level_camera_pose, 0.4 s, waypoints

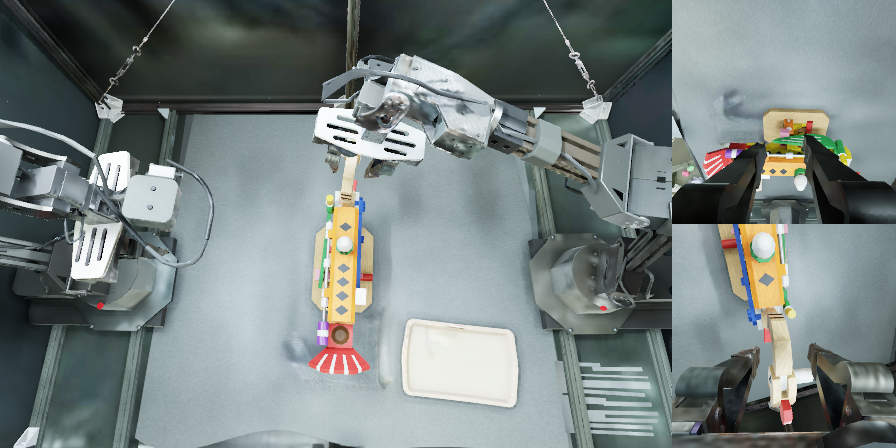R 23 557 277, -20 98 6, -97 -20 16, 43. L -242 514 152, 31 95 -1, 2 1 100, 25. Camera 828, 0 95 32, 100 0 0
R506639319480598506403480516043 L439628288531595499502501600025

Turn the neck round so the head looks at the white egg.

R505649320500600500401500512043 L439628288531595499502501600026
